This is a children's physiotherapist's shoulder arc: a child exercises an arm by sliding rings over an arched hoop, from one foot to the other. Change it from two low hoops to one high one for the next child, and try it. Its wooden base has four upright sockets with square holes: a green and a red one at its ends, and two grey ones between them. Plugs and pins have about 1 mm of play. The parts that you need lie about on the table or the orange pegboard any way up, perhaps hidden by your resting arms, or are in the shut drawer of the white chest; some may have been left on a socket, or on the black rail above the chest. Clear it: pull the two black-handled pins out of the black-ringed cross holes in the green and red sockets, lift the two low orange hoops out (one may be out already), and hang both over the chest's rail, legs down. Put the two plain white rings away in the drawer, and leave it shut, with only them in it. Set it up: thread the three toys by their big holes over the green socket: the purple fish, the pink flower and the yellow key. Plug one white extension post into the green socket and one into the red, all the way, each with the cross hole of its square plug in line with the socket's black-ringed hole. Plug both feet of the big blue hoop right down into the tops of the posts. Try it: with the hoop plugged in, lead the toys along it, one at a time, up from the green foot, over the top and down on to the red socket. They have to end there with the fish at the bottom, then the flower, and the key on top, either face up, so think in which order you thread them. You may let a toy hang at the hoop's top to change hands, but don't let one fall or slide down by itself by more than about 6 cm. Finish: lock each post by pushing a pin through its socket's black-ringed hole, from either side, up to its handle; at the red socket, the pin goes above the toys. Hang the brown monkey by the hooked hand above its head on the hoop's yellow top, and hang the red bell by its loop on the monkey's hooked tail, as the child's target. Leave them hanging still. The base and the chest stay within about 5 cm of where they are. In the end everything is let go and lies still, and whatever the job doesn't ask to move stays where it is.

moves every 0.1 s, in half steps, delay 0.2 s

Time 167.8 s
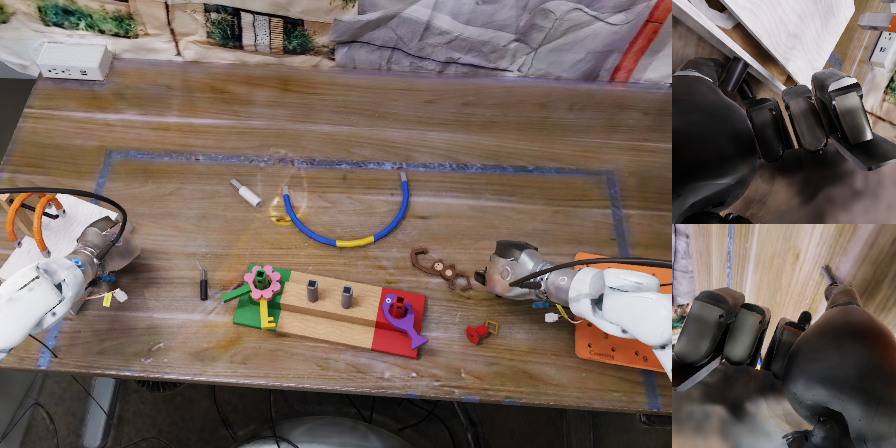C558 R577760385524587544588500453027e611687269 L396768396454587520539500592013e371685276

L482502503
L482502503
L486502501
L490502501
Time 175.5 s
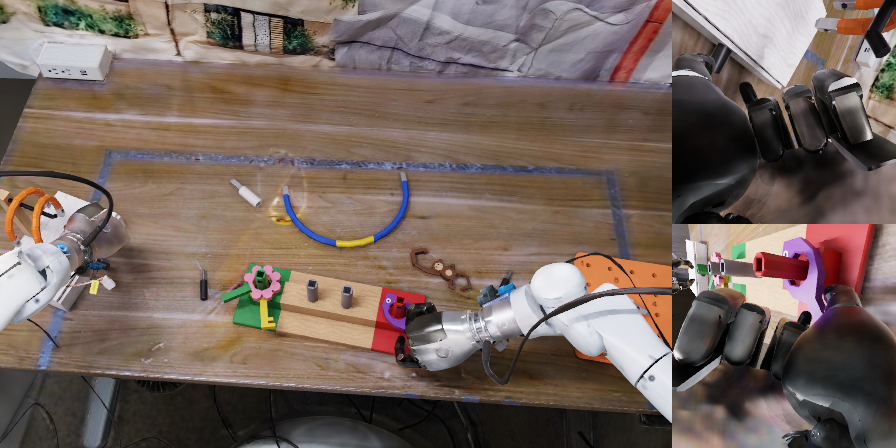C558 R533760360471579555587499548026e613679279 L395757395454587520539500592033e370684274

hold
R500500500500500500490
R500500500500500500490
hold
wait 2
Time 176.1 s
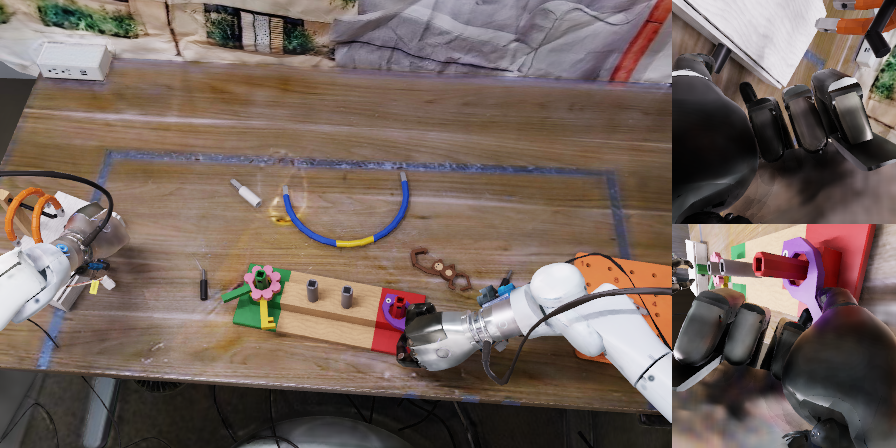C558 R533760360471579555587499548014e613679279 L395757395454587520539500592033e370684274

hold
R500502500500500500486
R500504500500500500486
R500504500500500500493
R500504500498500500493
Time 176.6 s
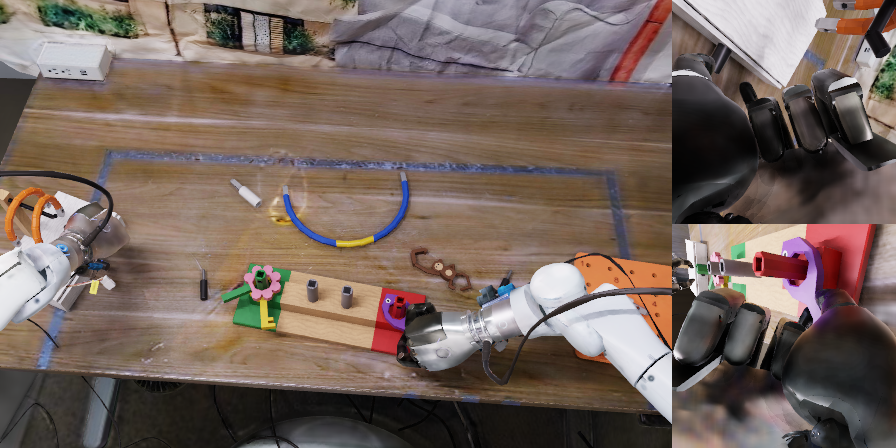C558 R533760360470578555587499548010e613679279 L395757395454587520539500592033e370684274

R502504500498500500493
R502504498
R502504498
R502502498
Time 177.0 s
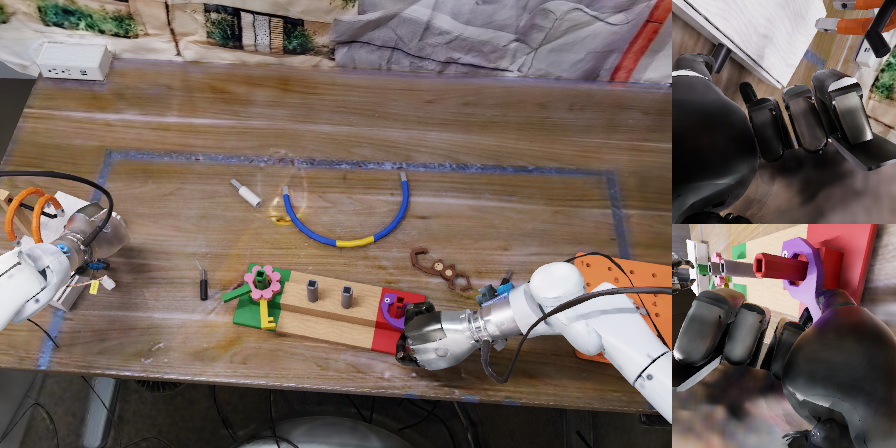C558 R532760360470578554587500549010e613679279 L395757395454587520539500592033e370684274

R504502498
R502504498
R502504498
R502484498
R502464498
R502438502
R501420508
R497416510504502500493
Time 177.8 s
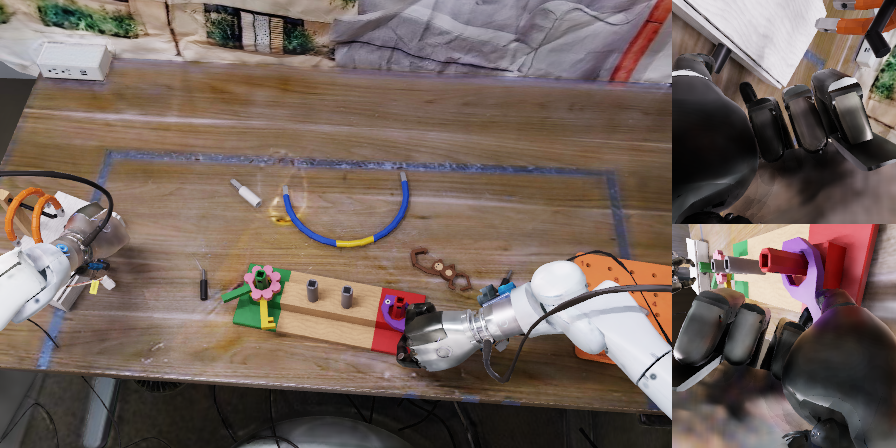C558 R532755359470580553587501548010e614676278 L395757395454587520539500592033e370684274

R491418509506504502493
R469428513512512505493
R451440514515522507493
R434460507515526507493
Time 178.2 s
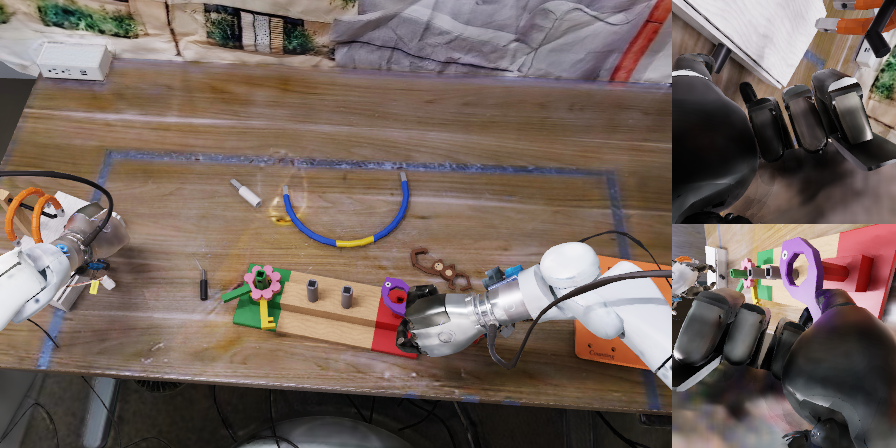C558 R530740361472577558590500544010e616671277 L395757395454587520539500592033e370684274

R430472506515526507493
R446484500510518505493
R442494501507522507493
R433500509507530507493
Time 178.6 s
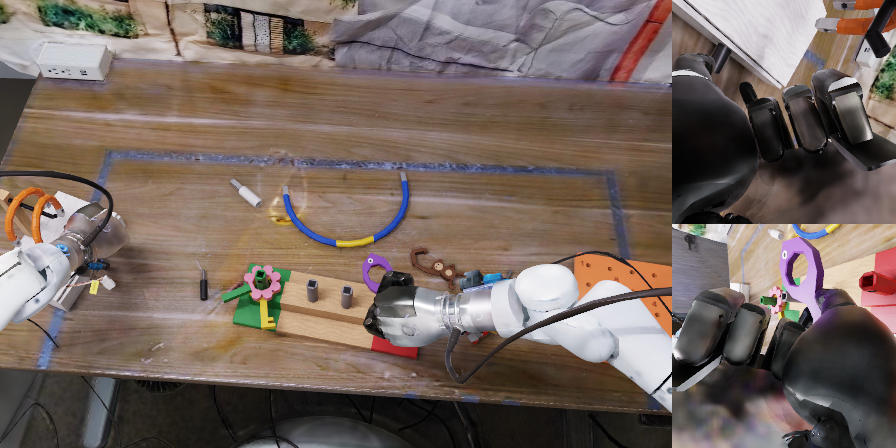C558 R518734363480570569596501527010e616672275 L395757395454587520539500592033e370684274

R444500499503520508493
R441504495503520508493e470568500
R436510507504530506493e454588504
R440504497503520508493
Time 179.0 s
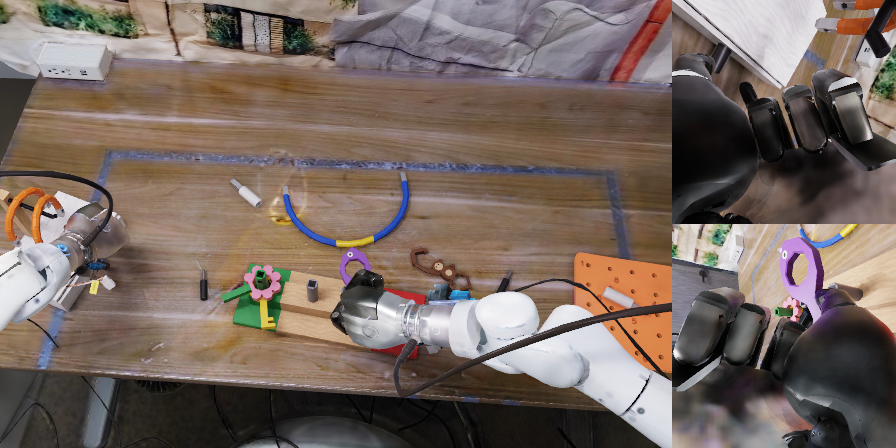C558 R509735366492566574600503508010e612682275 L395757395454587520539500592033e370684274

R440506497499520508493
R437512509498532506493
R442510499498520506493
R439514495494520504493
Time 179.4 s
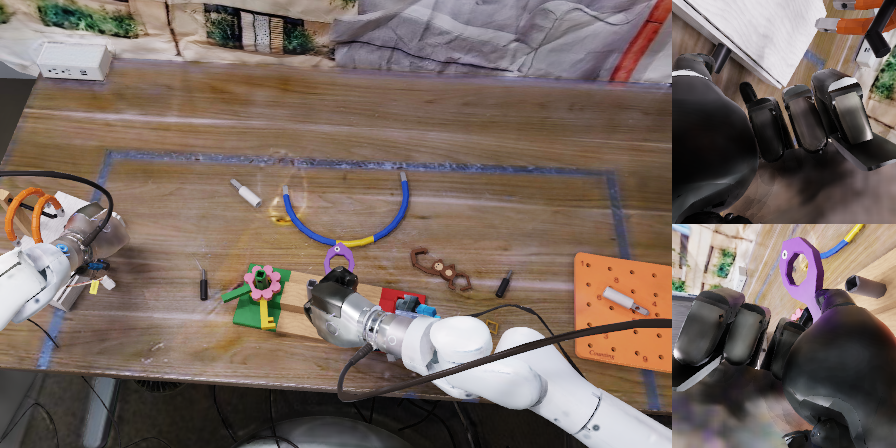C558 R498736369505565576599507487010e602696277 L395757395454587520539500592033e370684274

R441516511492532503493
R442508501494520504493
R442510499494520504493
R443514513492532503493
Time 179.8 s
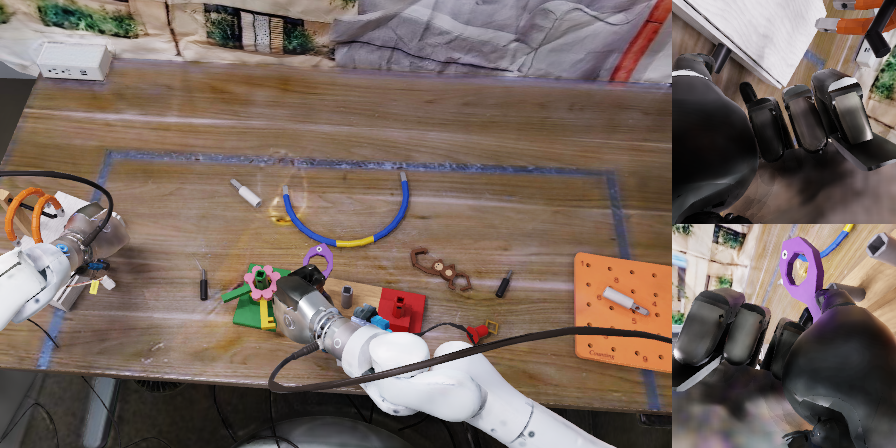C558 R486738369514568572595510472010e586709280 L395757395454587520539500592033e370684274

R444510501492520505493
R442512499490520503493
R449514512488528501493
R446506504490520503493
